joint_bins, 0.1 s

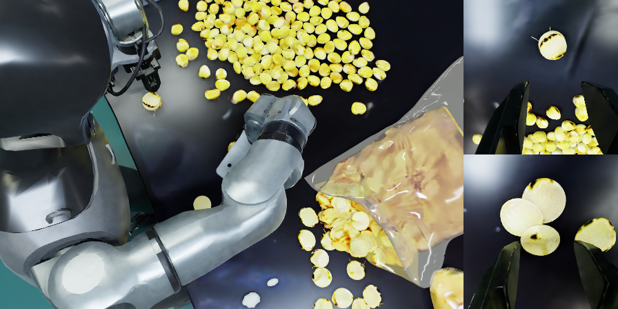R joints -101 -11 98 49 -32 -64 41, 260 5 17, -6 -3 -100, -46 89 0, 42. L joints -88 111 -88 -44 16 -39 -63, 130 196 96, 0 0 -100, -12 99 0, 42. Camera 134 -186 704, 12 30 -95, 92 -38 0

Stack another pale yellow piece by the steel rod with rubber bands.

128 128 128 128 128 128 128 130 128 128 128 128 128 128 128 130
